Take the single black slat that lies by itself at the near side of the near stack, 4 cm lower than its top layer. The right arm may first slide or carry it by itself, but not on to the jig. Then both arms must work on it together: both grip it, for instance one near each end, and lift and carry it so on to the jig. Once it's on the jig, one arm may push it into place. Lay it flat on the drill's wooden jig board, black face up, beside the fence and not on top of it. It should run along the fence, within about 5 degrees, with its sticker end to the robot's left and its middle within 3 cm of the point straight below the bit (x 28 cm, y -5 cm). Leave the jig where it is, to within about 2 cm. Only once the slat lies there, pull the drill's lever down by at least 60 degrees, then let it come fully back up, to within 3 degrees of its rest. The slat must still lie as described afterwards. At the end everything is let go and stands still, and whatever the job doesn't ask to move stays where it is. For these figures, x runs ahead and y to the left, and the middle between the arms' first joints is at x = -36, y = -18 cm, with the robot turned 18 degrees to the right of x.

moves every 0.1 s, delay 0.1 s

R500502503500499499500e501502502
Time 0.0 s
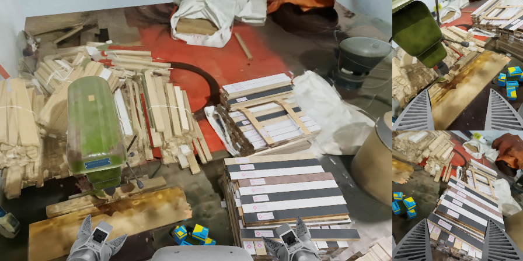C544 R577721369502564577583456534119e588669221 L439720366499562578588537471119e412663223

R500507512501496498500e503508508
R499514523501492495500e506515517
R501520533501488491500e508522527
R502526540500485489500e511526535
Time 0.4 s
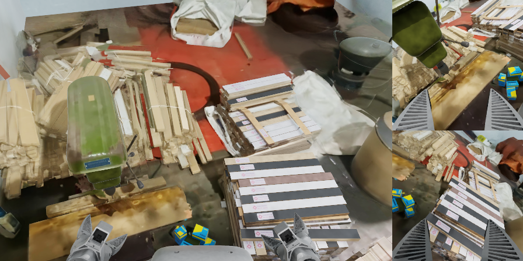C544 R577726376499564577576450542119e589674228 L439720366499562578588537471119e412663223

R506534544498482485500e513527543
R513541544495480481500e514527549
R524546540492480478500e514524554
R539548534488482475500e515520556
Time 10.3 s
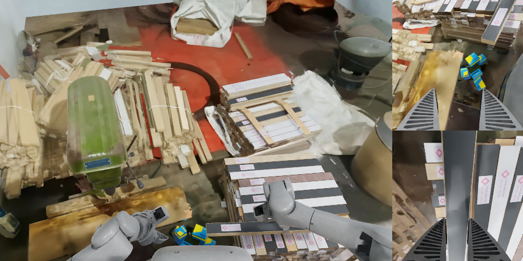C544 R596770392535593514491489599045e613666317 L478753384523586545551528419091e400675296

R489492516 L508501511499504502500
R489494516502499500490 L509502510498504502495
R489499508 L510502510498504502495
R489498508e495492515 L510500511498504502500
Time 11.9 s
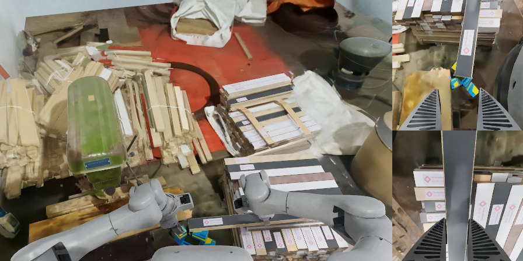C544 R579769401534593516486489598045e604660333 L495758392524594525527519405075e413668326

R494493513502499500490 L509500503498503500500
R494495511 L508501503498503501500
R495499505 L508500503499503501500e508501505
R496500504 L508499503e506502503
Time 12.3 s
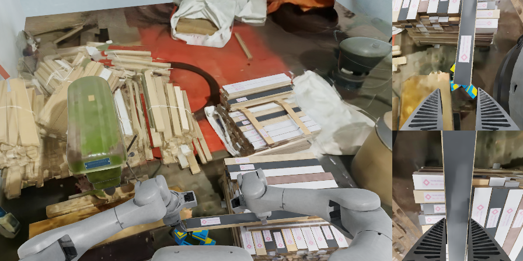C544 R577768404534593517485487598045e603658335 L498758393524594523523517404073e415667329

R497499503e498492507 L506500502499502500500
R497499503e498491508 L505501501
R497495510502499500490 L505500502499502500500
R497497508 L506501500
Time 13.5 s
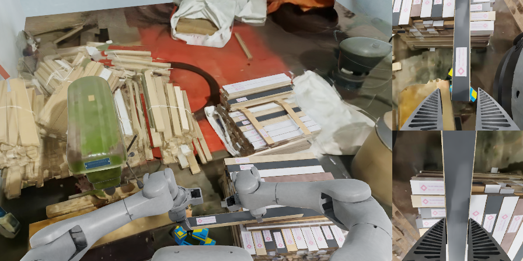C544 R573768405533593518483487598045e599655340 L502759395524595518518514403073e420665334

R500499502 L503500499
R501499502 L502500499
R501499502 L502500499
R501499502 L501500499
L501500499
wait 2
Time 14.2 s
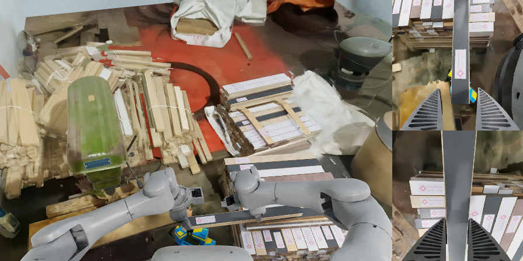C544 R573768406533593518483487598045e599655340 L503759395524595517517513402073e421665335

hold
L500504500500501501495
L500507500500501501495
L501506501
L501506501
L501507500
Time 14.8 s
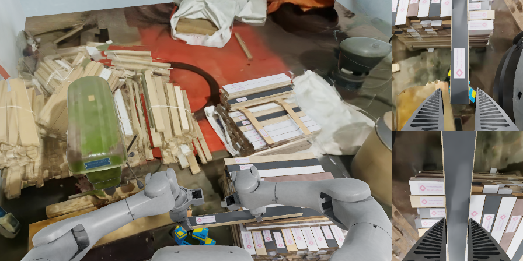C544 R573768406533593518483487598045e599655340 L503762395524596517516513402068e421665335

L501506500
L501505501
L500503501
L500503500500501499494
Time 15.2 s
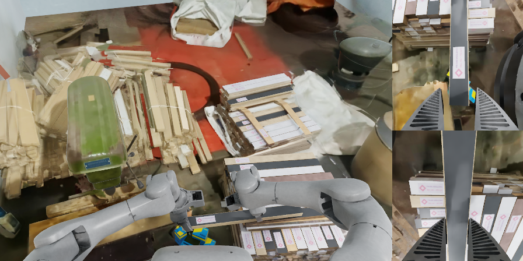C544 R573768406533593518483487598045e599655340 L503764395524596517515513402066e422666334

L500504501500501499494
L499506501
L500506500
L501505500
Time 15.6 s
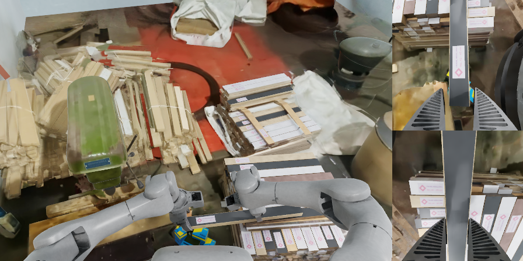C544 R573768406533593518483487598045e599655340 L503765395524596517515513402062e422666334

L501504500
L501504500
L501505500
L501504500
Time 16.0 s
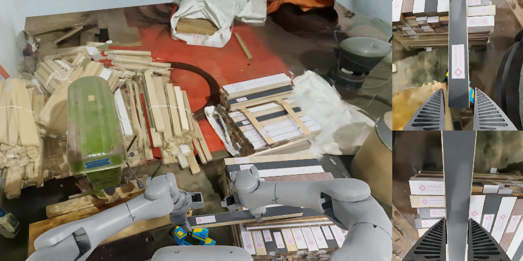C544 R573768406533593518483487598045e599655340 L503767395524596517515513402062e422667333

L501503500
L501502500
L501501500500500500460
L500500501500500500460
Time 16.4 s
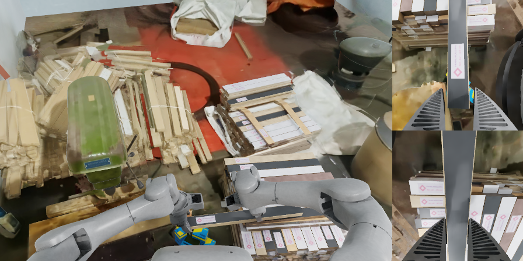C544 R573768406533593518483487598045e599655340 L503768395524596517515513402045e422667333

L500500500500500500460
L500500500500500500460
L500500500500500500460
hold
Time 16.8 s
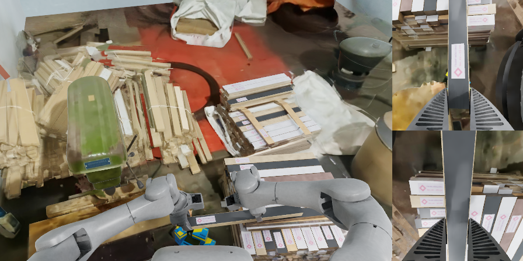C544 R573768406533593518483487598045e599655340 L503768395524596516515513402045e422667333

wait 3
R495497500500499502490 L496496499
R491493499500498503490 L492492497500499500490
R488491499500498504490 L489490496
R487491499499498505490 L488491496
R487491499499498505490 L488491495500498500490
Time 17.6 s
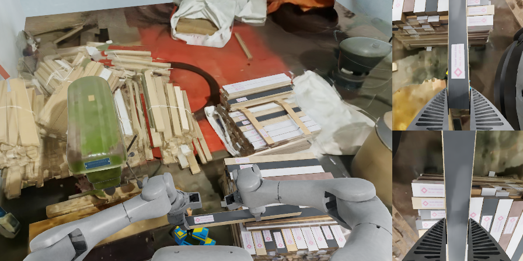C544 R569764406528594518482487597045e602653339 L500764393524595517516513402045e418666332

R487490498499498504490 L488491495
R486491497499498504490 L487493494
R485492498499498505490 L486494495500498501490
R485493497499498505490e504491502 L486494494
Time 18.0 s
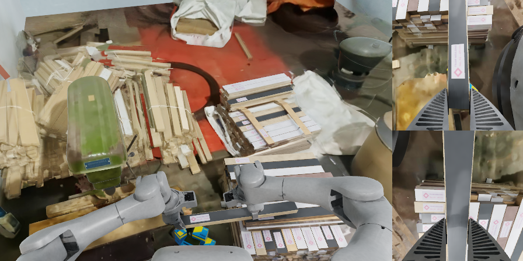C544 R564761405522596517481487597045e604651339 L495760391524596517517513402045e414665330

R485494497499498505490e503492502 L485495495
R484494500499497504490 L484495497
R483496499499498504490 L484497496500498500490
R484496498499498504490 L484498496
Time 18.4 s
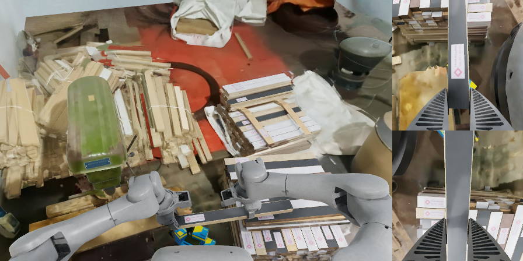C544 R559759405516597517479487597045e604649339 L490758390524595518519514403045e410663328

R483497496499498504490 L484499495
R483498496499498504490 L483499496
R483500496499499505490 L483500496e487492494
R483501496499499505490 L483500496500499500490e487492494
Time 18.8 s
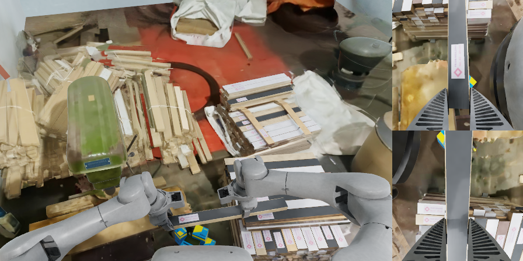C544 R552758404510598516478487597045e604650339 L484757389524595518520514403045e405661324

R484500497499498504490 L483500497
R484500497499498504490 L484500497
R484501496499499504490 L484501496500499501490
R484502496499499504490 L483501496
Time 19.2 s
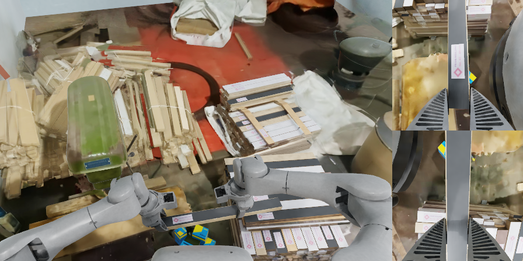C544 R547758403505599515477486596045e604650339 L479757388524595519520514403045e401659322

R484502497499499503490 L483501496
R483501497499498503490 L483502497
R484501497499498504490 L483502497
R483501497499499504490 L483502496500499500490
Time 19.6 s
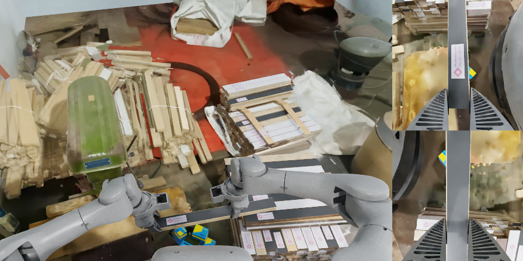C544 R540757403499599514476486596045e603651340 L473757387524595519521514403045e397657317

R484502497498499504490 L483502496
R484502496498499504490 L483502496
R484502497499499504490 L483501496500499501490
R484502497499498504490 L483502496
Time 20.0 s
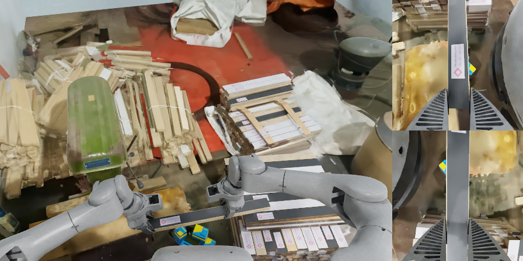C544 R534757402494599512476486596045e602652340 L467757386524595519522514403045e393655314

R484502497499498503490 L483502496
R484502497499499503490 L483502497
R484502497499499503490 L483502497
R484502497499499503490 L483502497500499501490
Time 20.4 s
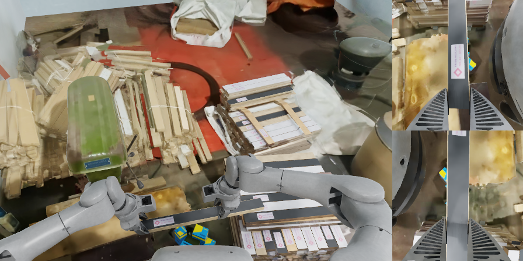C544 R528758402490599511475486596045e600654340 L461757385523595519522514403045e390653310

R484502497499499503490 L483502497
R484501497499499503490 L483502497
R484501497499499503490 L482502497
R483502497499499503490 L482503497
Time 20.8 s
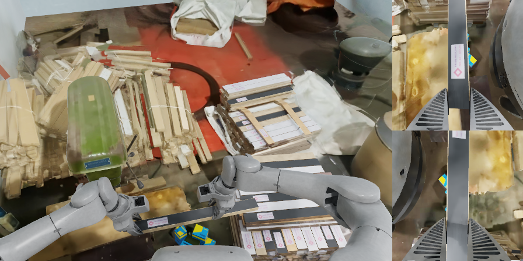C544 R523757401486598510474486596045e599655340 L456757384523595519523514404045e388651307

R483503497499499503490 L482503497499499500490
R484502498e492510499 L482503497
R484502498499500502490e492510499 L482503498
R484504496499500502490 L482504496
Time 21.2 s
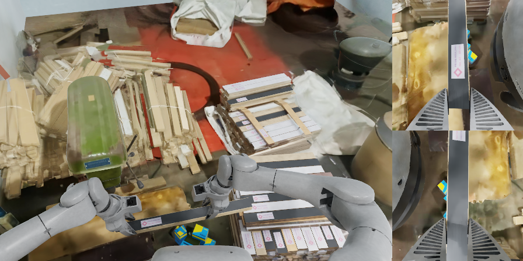C544 R517758401483598510474486596044e596657341 L450757384523595519523514404045e386648304

R484503496499499502490 L483503497
R484503497499499502490 L482503498
R484502498 L482503498
R484502498499500502490 L482503498
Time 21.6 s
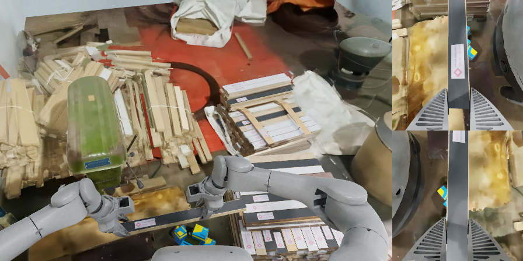C544 R510758400480598508473486595044e592659342 L443758383524595519523513404045e384645301

R484502498 L482503499
R484503498499500502490 L482503499e498499491
R484503498 L482503499e498501490
R484504497 L482506496
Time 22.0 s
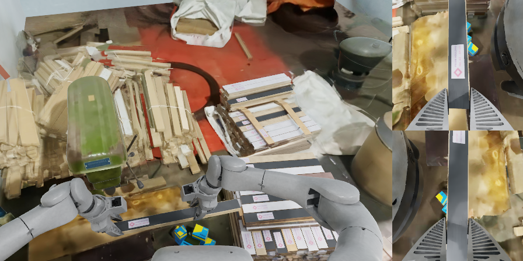C544 R504759400478597508474486596044e588660343 L438758383524595519523513404045e383643299

R483503497499499501490 L482506497
R484503497 L482505498
R484502498500500502490 L482504498
R483502498 L481503499e498501491
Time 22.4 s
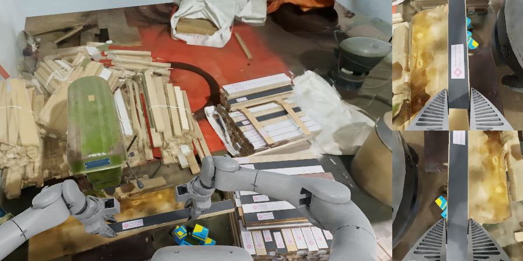C544 R499759400477597508473486595044e584661343 L433759382524595519523513404045e382642297

R483503498 L482503498e499503491
R484504497499500501490 L483507496
R485504497 L483506497
R484502498 L482504498
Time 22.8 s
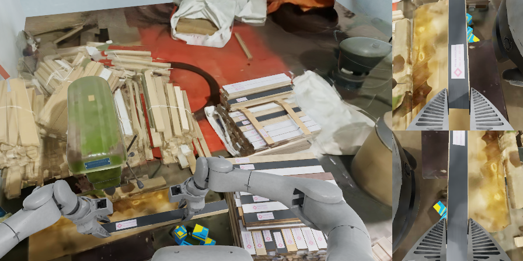C544 R493760400476597507474486595044e579663344 L426760382524595519523513404045e382642294

R484502499499500501490e487508497 L482503500e500504493
R484503499e487509497 L482504500e500507493
R485506496499500501490 L484508497
R485506498 L484507500
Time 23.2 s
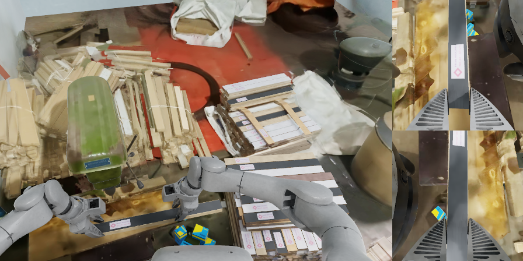C544 R487761400475597507474487596044e574665343 L420761382524595519523513404045e382642293

R485504500 L483505503
R484504501500501501490 L482504504
R485504501 L483505505500501501490
R487505501 L485505505e502507500
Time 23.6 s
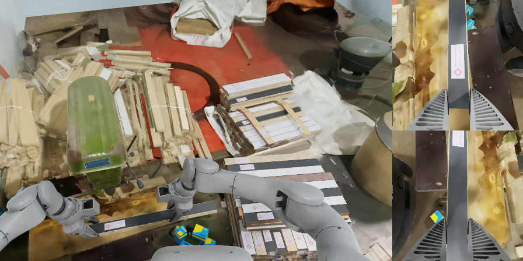C544 R482763400474596507475487596044e570666343 L415762383524595518523513403045e382643293

R488504501 L486504506e502508500
R490504501500501501490 L489504504
R492504500 L489504504501501501490
R492504500 L490504505
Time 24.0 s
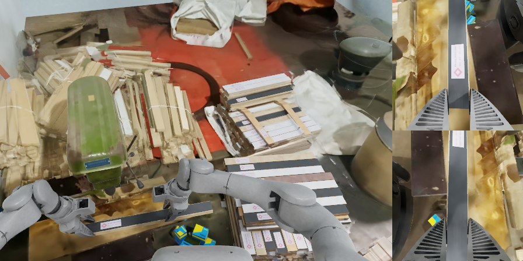C544 R479764401473596507476486596044e566666343 L412763385524595518522513403045e382645293

R493504501 L491504505
R493504501 L491503505
R494504500500501500490 L492503504
R495504499 L492502504500501501490
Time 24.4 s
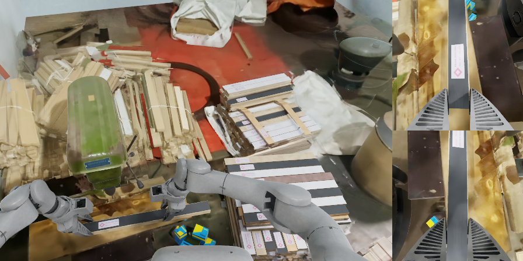C544 R476765402473596507476486596044e563667343 L409765386524595518521513403045e383646294

R496503499 L494502504
R496502500 L494501504
R496503500 L494501503
R495503500 L493502503
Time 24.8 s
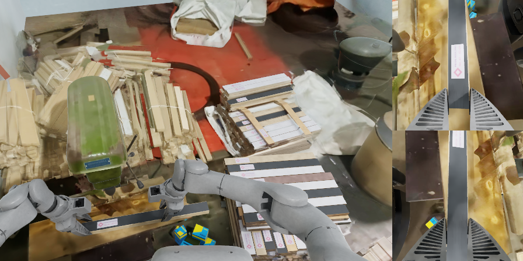C544 R475766403474596508477486596044e561667343 L408765387524595518521513403045e383646295

R496503500 L494502504
R496503499500501500490 L494502504500501501490
R495503499 L493502504
R495503499 L493502503
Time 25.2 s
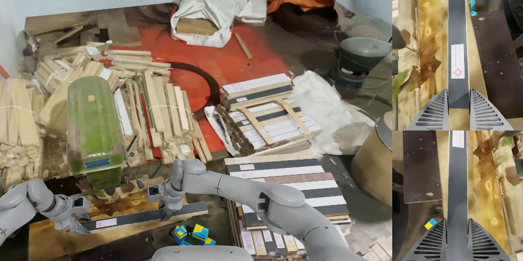C544 R474767403474596508478486596044e559667342 L406766388525595518520513403045e384647296

R495503500 L493502503
R496503500 L494502503e500495505
R496503500 L494502503e500495506
R497502499 L494499503
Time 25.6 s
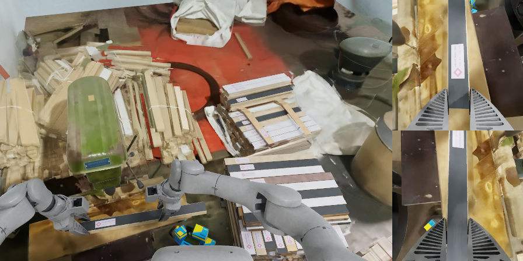C544 R472767403474596508478486597044e558667342 L405767388524595517520513403045e384647297

R498501499 L496498503
R499501498 L497499502
R499501498 L497499501
R499501498 L497499501
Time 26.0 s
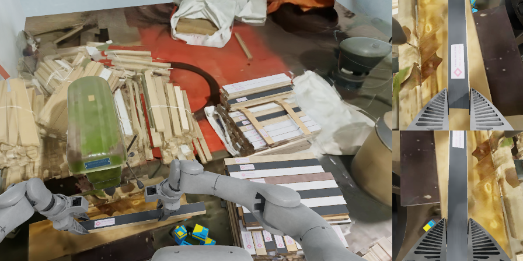C544 R472767403474596508478486596044e557668342 L404767388524595517519513403045e384647298

R499501498 L497500501
R500501498 L498500501
L498500501
L498499501
L499499501
L499500501
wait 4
R500505499 L499505501
R500509499 L499509501
R500510499 L499510501
R500508499 L499509501
R500506499 L499507501
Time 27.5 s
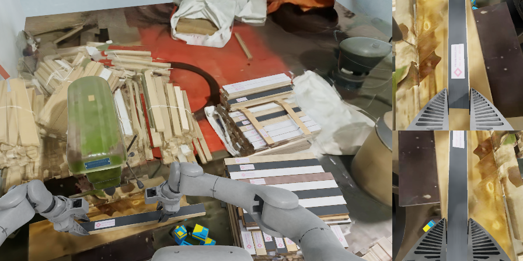C544 R472770403474596508478486597044e556668341 L405770388524595517520513403045e384648299

R499505500 L498505501
R499504500 L498504501
R500504499 L499504501
R500503499 L499503501
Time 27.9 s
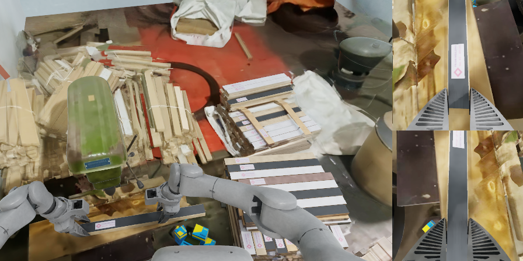C544 R472772403474596508478486597044e555669340 L404772389524595517520513403045e385649299

R500502499 L499503501
R499501499499501500517 L499502501
R499501499499501500517 L498501501e499496503
R500501499500500500515 L499501500e499496502
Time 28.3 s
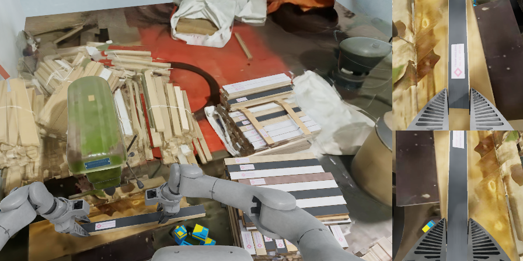C544 R472772403474596508478486597057e555669340 L404773389524596518520513403045e385649299

hold
hold
L501501498
L501501498
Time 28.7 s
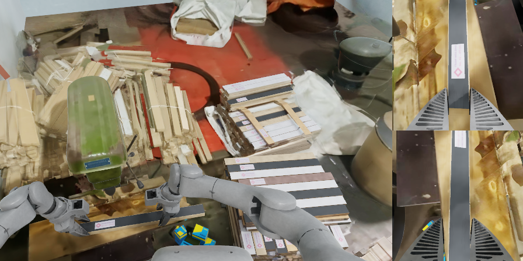C544 R472772403474596508478486597058e555669341 L404772389524595518520514403044e385648300

R501495500 L501501498
R501489500 L501501498
R502484500
R502482501
R501482502499502502500 L500497500
